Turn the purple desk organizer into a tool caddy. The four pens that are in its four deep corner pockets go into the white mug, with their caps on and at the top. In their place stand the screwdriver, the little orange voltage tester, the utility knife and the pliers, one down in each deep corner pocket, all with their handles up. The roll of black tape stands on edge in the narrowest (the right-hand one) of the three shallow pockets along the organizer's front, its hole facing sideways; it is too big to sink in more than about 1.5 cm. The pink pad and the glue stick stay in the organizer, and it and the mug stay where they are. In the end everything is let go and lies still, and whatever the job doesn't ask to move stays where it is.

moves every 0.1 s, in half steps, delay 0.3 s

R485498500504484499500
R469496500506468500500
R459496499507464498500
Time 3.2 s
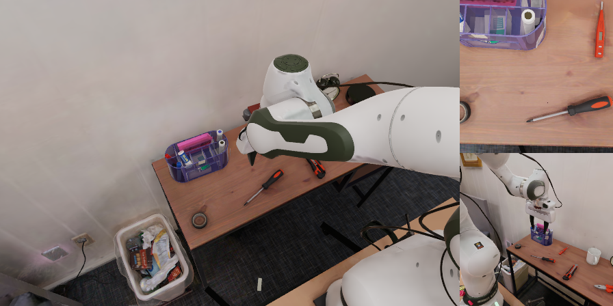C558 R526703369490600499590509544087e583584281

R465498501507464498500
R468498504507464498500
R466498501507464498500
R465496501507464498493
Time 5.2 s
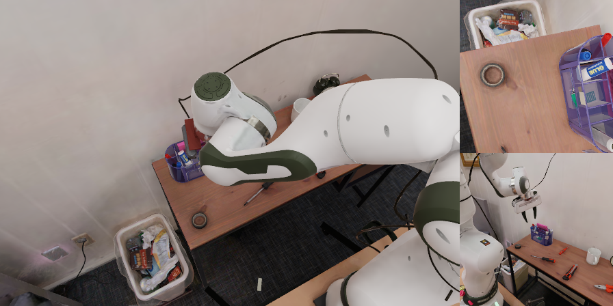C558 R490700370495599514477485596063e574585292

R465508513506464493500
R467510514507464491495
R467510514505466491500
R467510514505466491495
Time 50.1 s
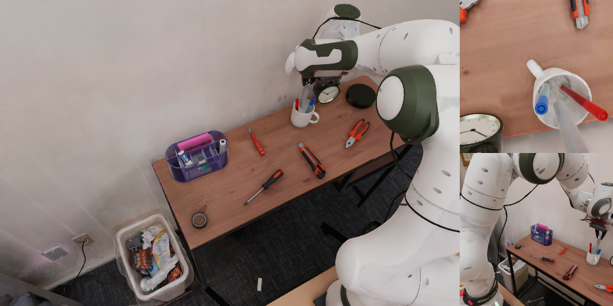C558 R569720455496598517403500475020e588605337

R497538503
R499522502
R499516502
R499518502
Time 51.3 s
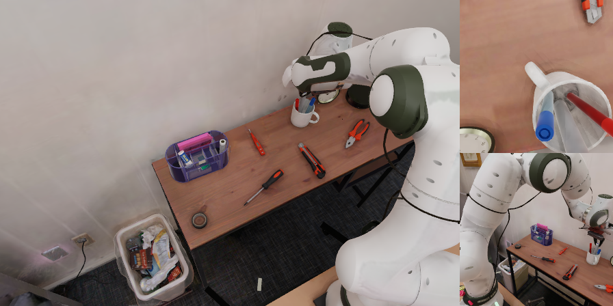C558 R569732455496598517403500475020e589610342

hold
hold
hold
hold
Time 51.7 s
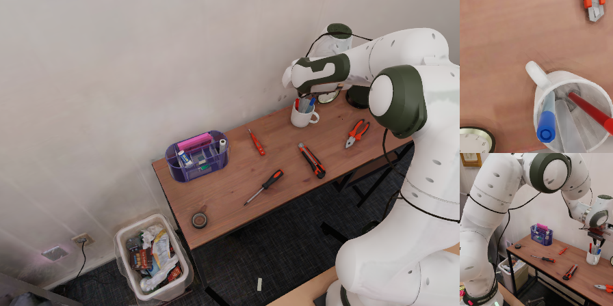C558 R569732455496598518403501476029e589611342

hold
hold
hold
hold
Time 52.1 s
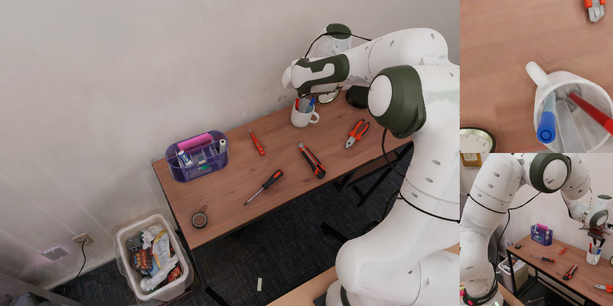C558 R569732455497598518403501476029e588610342

hold
R498466499
R496434499
R481420485499498502500
R466434472499496504500
R455468461
R450484457501496502500
R446494456
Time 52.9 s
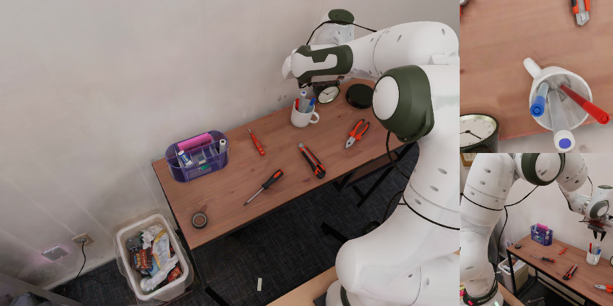C558 R566719454497598518403501475029e587605337

R445496458501498502500
R449496459
R449496459501498502500
R447496459
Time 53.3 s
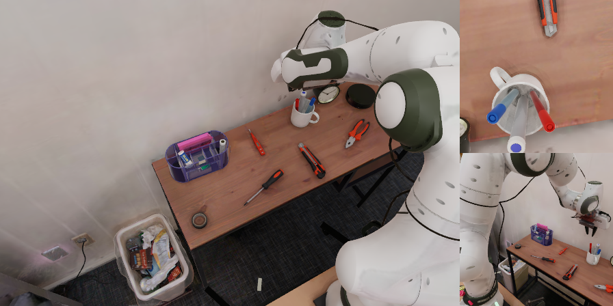C558 R555716446495598519404500473029e584600330

R447496459501498502500
R447496459
R447496459501498502500
R447496459501496502500
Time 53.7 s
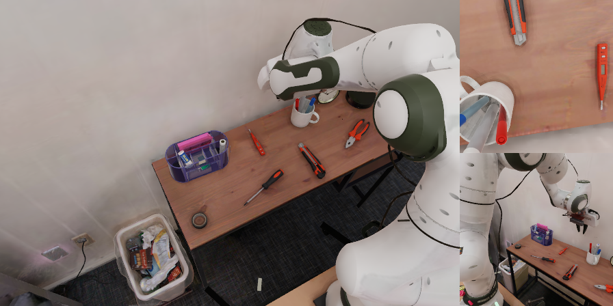C558 R544715438493598519404499471029e581597326

R449496459
R449496459499498502500
R447496459
R447496459501498502500
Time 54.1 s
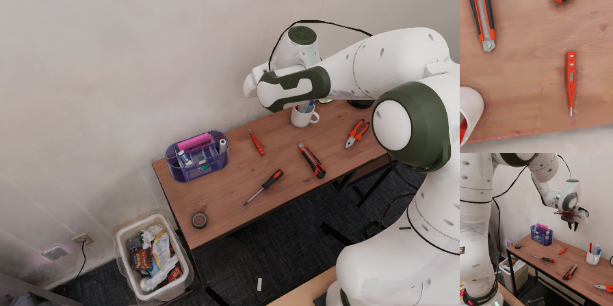C558 R531714428492598520405498469029e578594321

R449496459
R449498459501498502500
R448496461
R448496461502496501500
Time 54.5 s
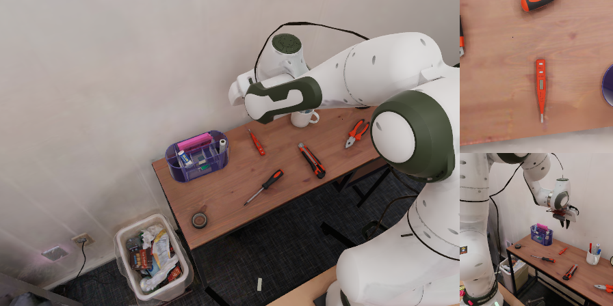C558 R519713419490597520405497467029e576593317

R449496459
R452496462501498502500
R463498469
R471498476
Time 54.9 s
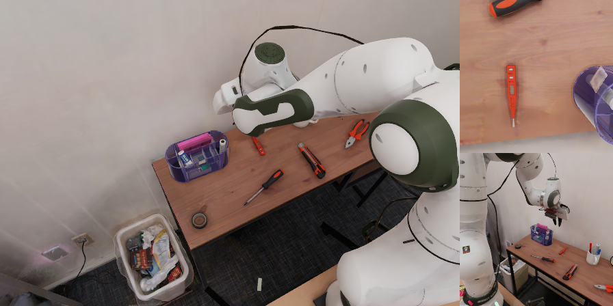C558 R509712412489597520406496465029e573592315

R485500486
R487498488
R489500489
R483498485500498500500
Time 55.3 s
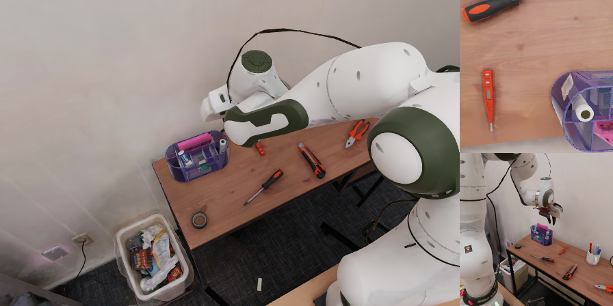C558 R501712406487597521407496465029e572591313

R487498488
R492498492
R491500489
R489500489
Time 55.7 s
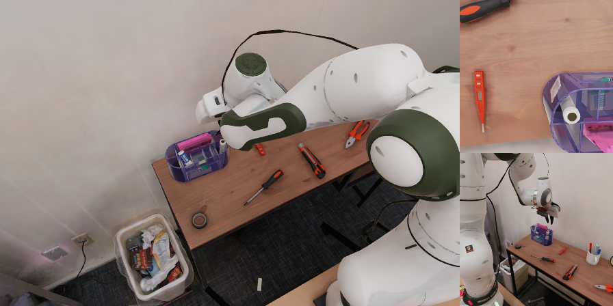C558 R498712404487597521407495464029e571591312

R491500489
R497500495
hold
hold
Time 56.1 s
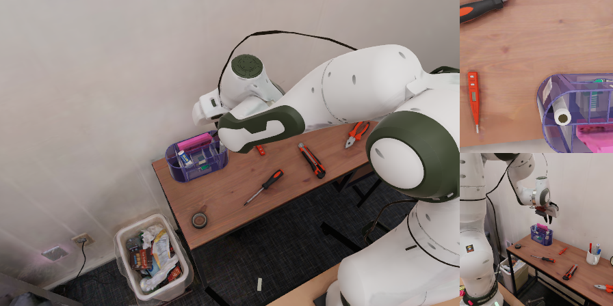C558 R495711402487597521407495464029e571591312

hold
R500524500499498502500
R499548502
R497566503497498503500
R496560507
